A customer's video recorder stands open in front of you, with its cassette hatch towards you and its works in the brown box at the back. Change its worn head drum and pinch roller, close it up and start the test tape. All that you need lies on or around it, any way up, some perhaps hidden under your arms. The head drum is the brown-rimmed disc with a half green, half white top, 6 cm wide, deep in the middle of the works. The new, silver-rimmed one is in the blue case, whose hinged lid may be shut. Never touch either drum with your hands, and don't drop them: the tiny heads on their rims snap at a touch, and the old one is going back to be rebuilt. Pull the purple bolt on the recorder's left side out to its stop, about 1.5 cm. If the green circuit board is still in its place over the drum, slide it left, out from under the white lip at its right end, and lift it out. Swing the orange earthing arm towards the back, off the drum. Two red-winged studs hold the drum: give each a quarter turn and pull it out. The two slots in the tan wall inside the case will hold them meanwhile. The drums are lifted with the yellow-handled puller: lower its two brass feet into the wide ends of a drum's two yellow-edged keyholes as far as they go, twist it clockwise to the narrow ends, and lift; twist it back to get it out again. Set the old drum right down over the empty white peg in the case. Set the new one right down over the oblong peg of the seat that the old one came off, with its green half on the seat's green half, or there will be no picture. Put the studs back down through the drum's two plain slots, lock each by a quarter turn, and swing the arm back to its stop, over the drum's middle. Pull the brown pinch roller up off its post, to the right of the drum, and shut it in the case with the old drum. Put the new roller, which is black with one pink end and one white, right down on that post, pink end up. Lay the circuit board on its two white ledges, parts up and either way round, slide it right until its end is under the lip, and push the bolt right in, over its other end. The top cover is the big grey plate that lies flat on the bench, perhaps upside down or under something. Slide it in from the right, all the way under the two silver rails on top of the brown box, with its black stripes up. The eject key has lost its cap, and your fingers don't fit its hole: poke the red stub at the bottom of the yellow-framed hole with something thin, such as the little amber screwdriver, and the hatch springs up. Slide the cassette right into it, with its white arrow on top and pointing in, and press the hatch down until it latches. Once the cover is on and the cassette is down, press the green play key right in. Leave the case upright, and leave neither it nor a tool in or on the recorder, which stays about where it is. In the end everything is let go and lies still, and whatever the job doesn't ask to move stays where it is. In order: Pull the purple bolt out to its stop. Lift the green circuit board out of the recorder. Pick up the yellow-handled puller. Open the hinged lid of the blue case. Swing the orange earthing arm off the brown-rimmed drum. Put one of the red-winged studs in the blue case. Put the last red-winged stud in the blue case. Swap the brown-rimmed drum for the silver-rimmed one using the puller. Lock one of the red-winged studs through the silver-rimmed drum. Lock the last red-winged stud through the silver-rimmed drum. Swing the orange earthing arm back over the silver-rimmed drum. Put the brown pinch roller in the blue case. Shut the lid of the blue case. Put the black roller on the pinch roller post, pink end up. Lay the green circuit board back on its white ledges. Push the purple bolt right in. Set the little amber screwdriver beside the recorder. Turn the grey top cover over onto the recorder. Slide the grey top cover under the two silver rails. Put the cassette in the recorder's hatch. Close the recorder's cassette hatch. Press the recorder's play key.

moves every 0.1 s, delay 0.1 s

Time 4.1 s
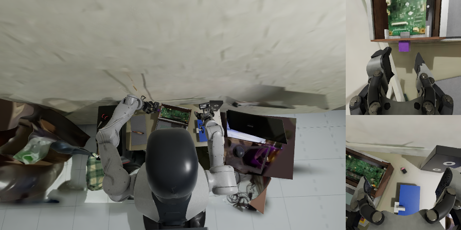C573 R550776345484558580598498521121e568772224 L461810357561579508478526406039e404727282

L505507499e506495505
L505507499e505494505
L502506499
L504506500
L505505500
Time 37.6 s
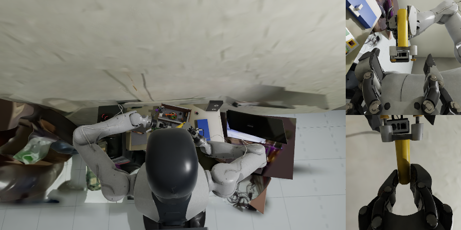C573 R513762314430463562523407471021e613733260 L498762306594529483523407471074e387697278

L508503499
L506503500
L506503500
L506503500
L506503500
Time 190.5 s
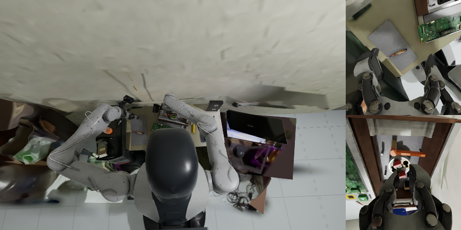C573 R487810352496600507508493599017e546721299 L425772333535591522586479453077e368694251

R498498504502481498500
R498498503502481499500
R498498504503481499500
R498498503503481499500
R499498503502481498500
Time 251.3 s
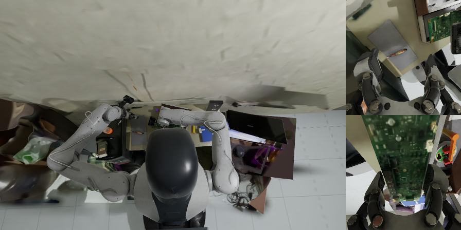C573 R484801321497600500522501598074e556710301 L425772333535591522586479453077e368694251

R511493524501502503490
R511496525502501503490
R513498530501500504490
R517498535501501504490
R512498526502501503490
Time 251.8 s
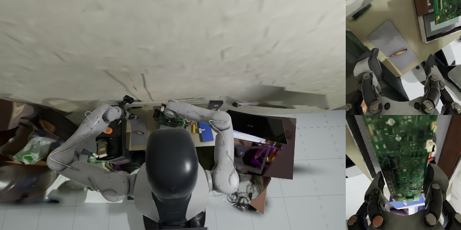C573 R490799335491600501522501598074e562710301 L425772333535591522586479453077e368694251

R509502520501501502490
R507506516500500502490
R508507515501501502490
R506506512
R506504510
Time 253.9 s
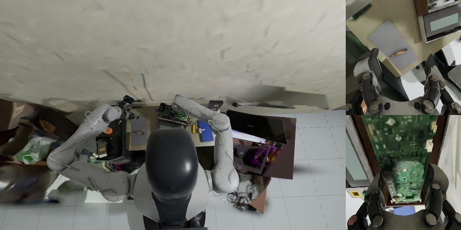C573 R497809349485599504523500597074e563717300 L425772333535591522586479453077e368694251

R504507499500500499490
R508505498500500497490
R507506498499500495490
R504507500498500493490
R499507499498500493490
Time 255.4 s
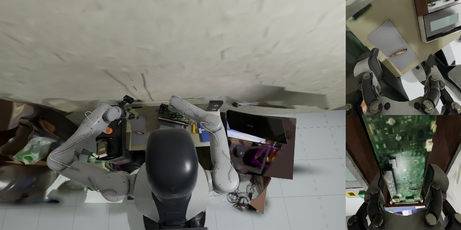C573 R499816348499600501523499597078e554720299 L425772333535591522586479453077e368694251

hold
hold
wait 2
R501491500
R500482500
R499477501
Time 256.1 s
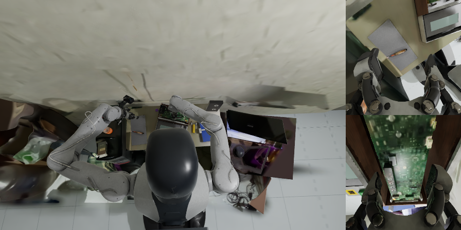C573 R500814348500600501523500597084e554719300 L425772333535591522586479453077e368694251

R499478501e507493502
R500487501e505498500
R499496501
hold
hold
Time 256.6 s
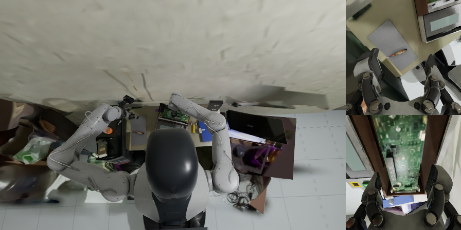C573 R500807348499600501523499597084e558716300 L425772333535591522586479453077e368694252

hold
R507489498 L508510507500502501484
R514477497501501500500 L516520514501505503484
R517472499502501500500 L519525514500506503491
R524478498503500500500 L519525514500505503483
R531483496504500500500 L518525516501505503484
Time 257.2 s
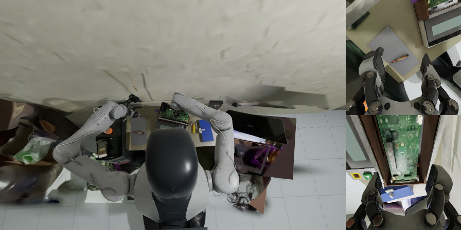C573 R505799347500600503523498597084e566711300 L431779338533592522583482448060e372696260

R535486495504500500500 L519525515501505503490
R535487495504500501500 L518526515501505504482
R535487495504500501500 L519526516501506504484
R535486495503501500500 L519525515501506503491e521517522
R534486495503501500500 L519525515501505503483e522519520
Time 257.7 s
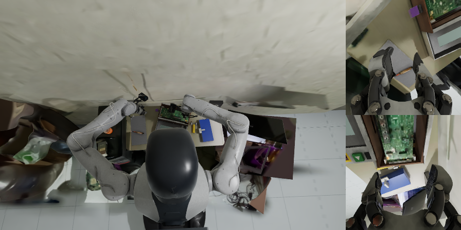C573 R522792344499600509523491597084e584706296 L441791347530593521578489439032e382700273

R535486495504500500500 L520525516500505503484
R535487494504500500500 L521524516501505503490
R534487494503501500500 L520524517501505503482
R534487494503501501500 L519526515501506503483
R534486495504500501500 L518525516501505503494
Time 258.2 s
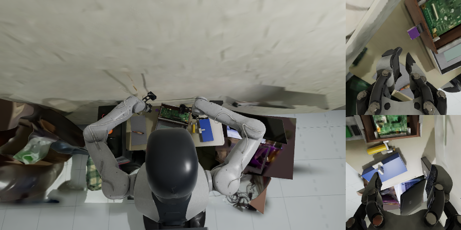C573 R538786341499599515523485596084e600701286 L451803356527594520573494431003e395708283

R535487494504500500500 L510516508500502502500
R534487494504501500500 L503506502
R531488494503501501500 L498502500
R520492496
R517493497502500500500
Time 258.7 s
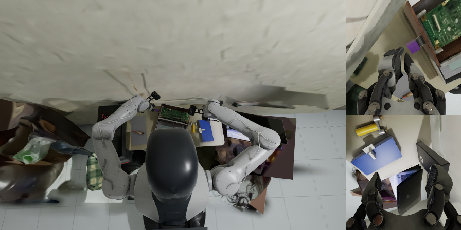C573 R554779338499598521523479595084e612700274 L455808359526595520571496429000e402711287

R516493497
R515494497502500501500
R513495498
R510496497
R508497498
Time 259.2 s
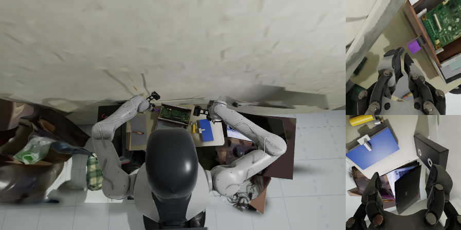C573 R561777337498597524523477595084e617700267 L455808359525595520571496429000e402711287

R507497499501500500500
R506497499
R505497499
R506497499501500500500
R505498499
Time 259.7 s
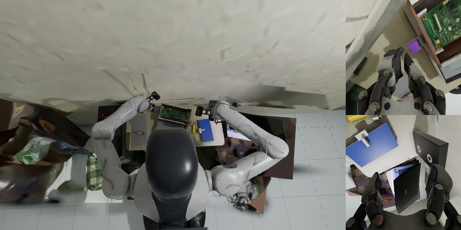C573 R565775337498597525523476594084e619700264 L455808359525595520571496429000e402711287

R502499499
hold
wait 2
L500510500
L500518500
L501520498
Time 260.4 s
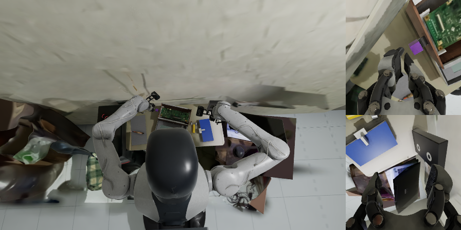C573 R566775336498597526523475594084e619700263 L454810359525595521571496430000e402712287

L502513499
L506505498
L510501497
L510500497
L510500497
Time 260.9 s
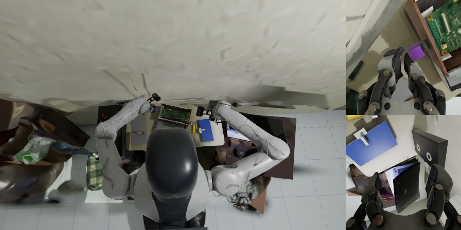C573 R566775336498597526523475594084e619700263 L456815359525595520571496430000e404715287

L510500497
L510500497
L510500497
L510499496
L510499496
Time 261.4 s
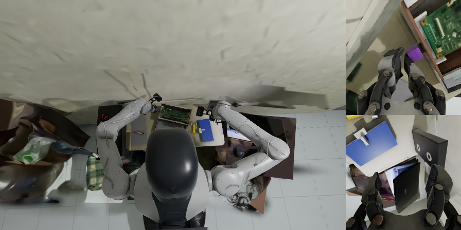C573 R566775336498597526523475594084e619700263 L458815358524595521571497430000e405715287

L508499497
L506499499
L505499499
L505499499
L504499499
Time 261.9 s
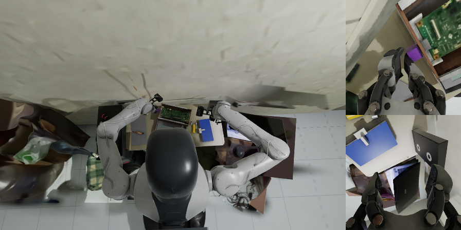C573 R566775336498597526523475594084e619700263 L459815358525595520571497430000e406715288

L504499499
L504499499
L503499499
L503499499
L503499499
L503499499
L503499499
L502500499
L502500499
L502499499
L502499499
L502500499
L502500500
L496487501
L489475503
L489480505
L489493505
L493500501
L493501502
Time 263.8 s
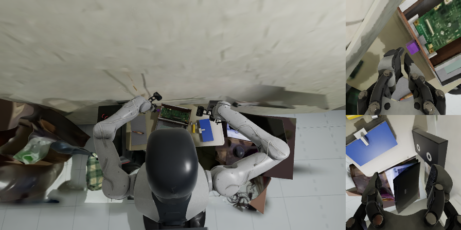C573 R566775336498597526523475594084e619700263 L459809358527594520570495429000e403712287

L492501502
L492501502
L494500502
L496500502
L497500501
hold
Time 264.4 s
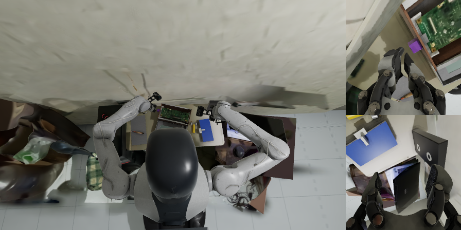C573 R566775336498597526523475594084e619700263 L457809358526595520571496429000e402712287

hold
hold
hold
L496488493500505502514
L492476486500509504508
L487486480500512507511
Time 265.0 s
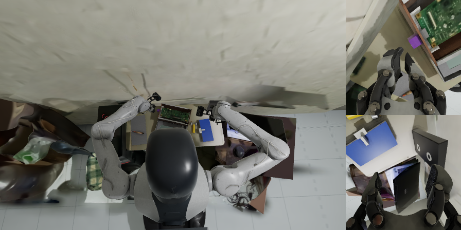C573 R566775336498597526523475594084e619700263 L456806356524595519568497426005e401710286

L485503473500515510506
L483513468499517511510
L483511469499517510507
L482511470498516510509e490501493
L483512469498517510506e491502493
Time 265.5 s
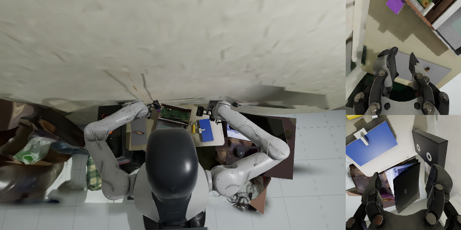C573 R566775336498597526523475594084e619700263 L447808343511598514544507410020e395705284

L485513469497517509508
L484513468497517510505
L483511470497516510507
L483511468496517509505
L490506482497510505500
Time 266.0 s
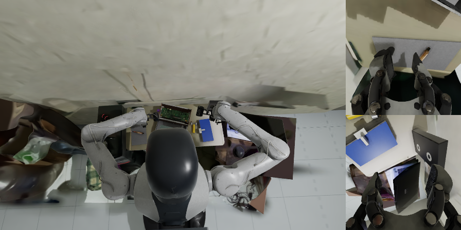C573 R566775336498597526523475594084e619700263 L438814328496600508513508401031e391704281

L492506484497508505500e496505496
L490506483498510506500e496505496
L492509479497510504500
L495506486497506503500
L496504489498504502500
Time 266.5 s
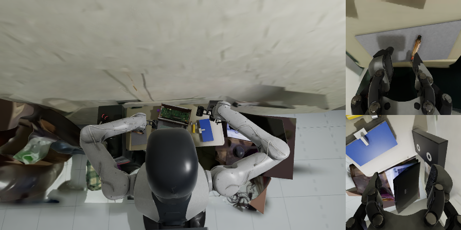C573 R566775336498597526523475594084e619700263 L433817320488599506495505400032e390705280

L496504489498505503500
L495505489498505503500
L496504491499505502500
L498503491498504502500
L498503491498504502500
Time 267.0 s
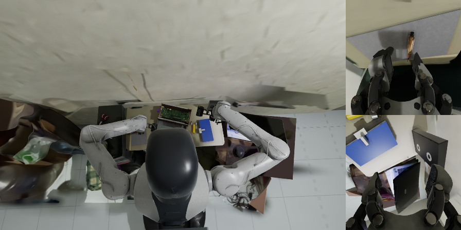C573 R566775336498597526523475594084e619700263 L430818316483599505487502401032e390705280

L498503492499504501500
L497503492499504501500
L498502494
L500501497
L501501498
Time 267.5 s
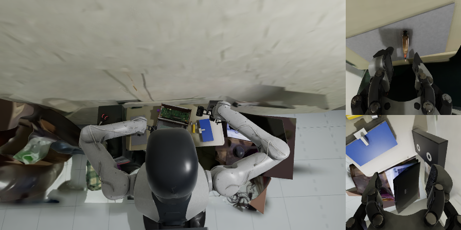C573 R566775336498597526523475594084e619700263 L429819313482598504482501402032e389706280

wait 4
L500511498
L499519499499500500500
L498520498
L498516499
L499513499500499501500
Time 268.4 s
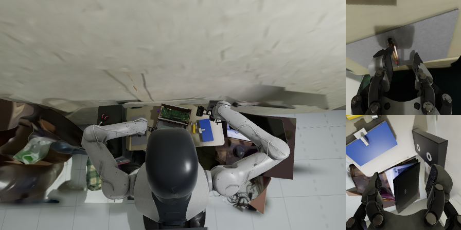C573 R566775336498597526523475594084e619700263 L429826312482598503482500402032e391709280

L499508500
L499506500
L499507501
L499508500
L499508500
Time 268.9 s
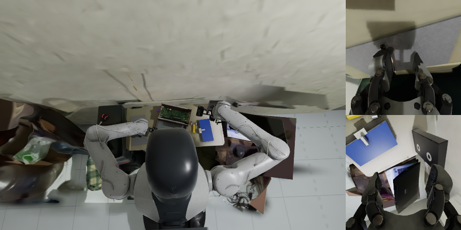C573 R566775336498597526523475594084e619700263 L429830312481598503482500402032e393711281

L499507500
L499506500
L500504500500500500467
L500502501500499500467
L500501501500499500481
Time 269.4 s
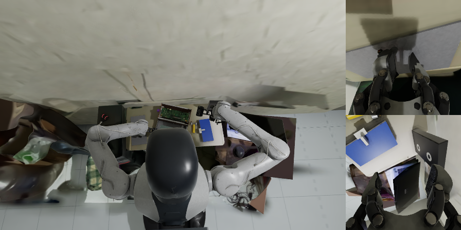C573 R566775336498597526523475594084e619700263 L428832312481598503482500402010e393713281

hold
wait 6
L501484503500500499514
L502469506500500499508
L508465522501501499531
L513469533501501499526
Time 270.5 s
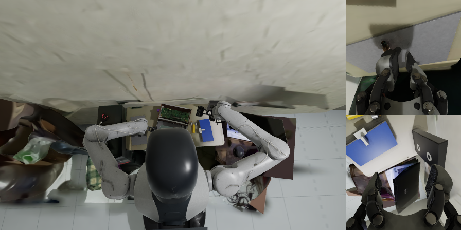C573 R566775336498597526523475594084e619700263 L429826313482598502483499401013e392710281

L509481524501500500516
L502492510
Le498503498
Le497503498
hold
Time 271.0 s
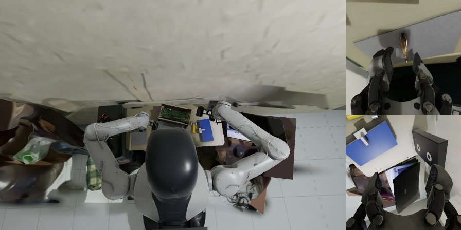C573 R566775336498597526523475594084e619700263 L432819320482598503483499402033e394707283

hold
hold
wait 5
L499511500500498500500
L498519500500496500500
L498521499500495500500
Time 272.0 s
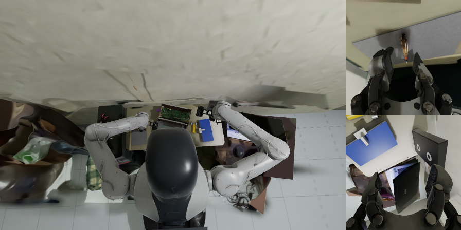C573 R566775336498597526523475594084e619700263 L431822321482598503485500401033e394708283

L498517499500496500500
L498514499
L499508500
L499507499500499500500
L500507500
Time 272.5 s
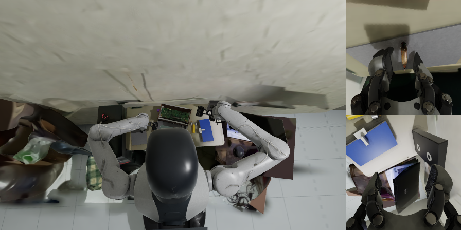C573 R566775336498597526523475594084e619700263 L430828321482598502489500401033e396713283

L499508499
L499508499500499500500
L499509499
L499508499
L499505499500499501467
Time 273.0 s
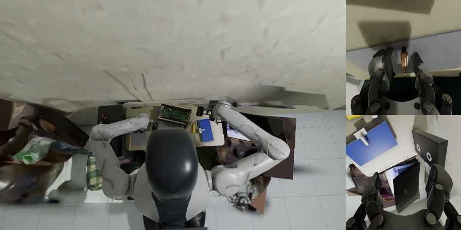C573 R566775336498597526523475594084e619700263 L430831321482598502490500400033e397715283

L500502499500499501467
L501501499500500500480
L500501500500500500490
L500501500500500500490
L500501499500500500490
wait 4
L501483499
L501465499
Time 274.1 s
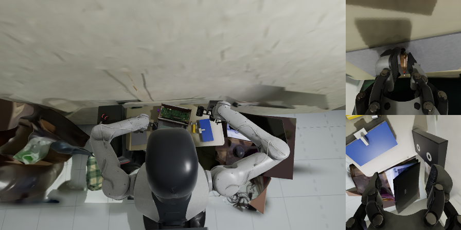C573 R566775336498597526523475594084e619700263 L430831320481598502491500400011e396714283

L509450502502498495490
L518443501504496491490
L523442499505496489490
L525442498505496489490e474483479
L527457497505495488490e480494481
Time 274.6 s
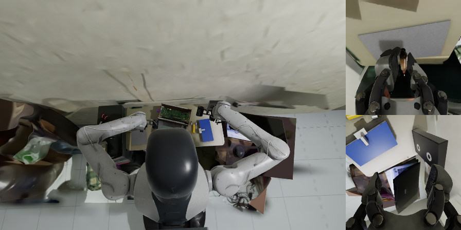C573 R566775336498597526523475594084e619700263 L437807318492600504497504400011e387703278

L532472497506495487490
L528482494504496489490
L530493494504495488490
L534501495505494487490
L529504492503496489490
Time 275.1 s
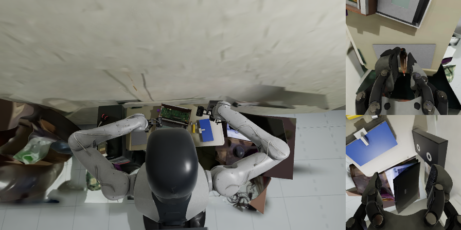C573 R566775336498597526523475594084e619700263 L452797316513598514509513401010e381702272

L530503493504496489490
L533503495505495487490
L527503493503497489490e498517494
L527502493504496489490e498519493
L533500494505493486490
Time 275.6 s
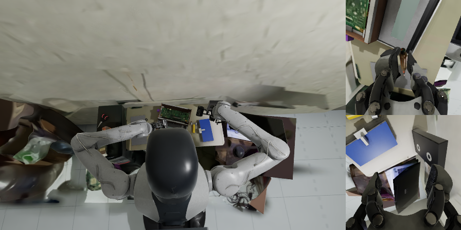C573 R566775336498597526523475594084e619700263 L468799314532592523520517404010e381709270

L524500493503496490490
L525498494503496489490
L533496496505494485490
L523498493503497490490
L523498493503496490490
